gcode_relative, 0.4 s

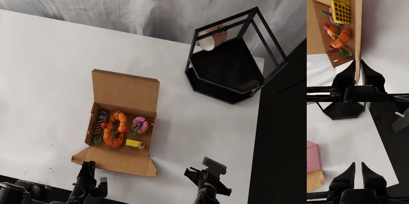R 217 -347 163, 49 -12 -86, -23 -97 0, 19. L 156 92 54, 76 3 -64, -64 -3 -76, 16. Camera 122 -165 1272, 27 6 -96, 21 -98 0

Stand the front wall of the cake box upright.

T1 G91 G1 X0.0 Y0.0 Z0.0 A0.0 B0.0 C0.0 S19.6
T2 G91 G1 X1.7 Y0.7 Z1.7 A0.1 B-0.3 C0.0 S0.0
